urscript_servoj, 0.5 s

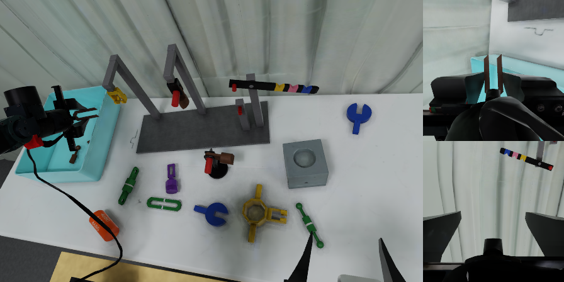R joints 1 1 3 -2 1 0, 249 -247 264, 100 3 -6, -3 100 0, 85. L joints 18 114 80 -11 7 -82, 514 415 169, 68 11 -72, -71 -10 -69, 28. Camera 165 -189 705, 45 32 -84, 20 -95 -26
servoj([0.0093, 0.0166, 0.0473, -0.0343, 0.0172, 0.0054]) # right
rq_move(0) # right
servoj([0.3083, 1.9953, 1.3966, -0.1955, 0.1246, -1.4288]) # left
rq_move(170) # left

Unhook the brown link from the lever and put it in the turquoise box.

servoj([0.3869, 2.2046, 1.6894, -0.3591, 0.2285, -1.5332]) # left
rq_move(255) # left
